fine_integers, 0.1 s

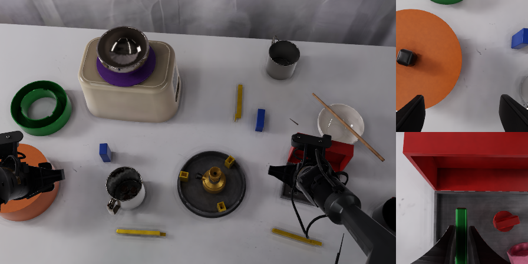R 350 -213 59, 38 -8 -92, -18 -98 1, 11. L 261 361 187, 39 9 -92, 24 -97 0, 67. Camera 5 6 981, 43 3 -90, 7 -100 0
34999,-21295,5857,30263,-2741,6137,1058,26090,36136,18719,-30079,-3637,-6296,6715

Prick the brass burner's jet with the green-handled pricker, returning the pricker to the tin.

34954,-19891,6795,29755,-959,6389,31,26087,36130,18700,-30081,-3635,-6298,6764
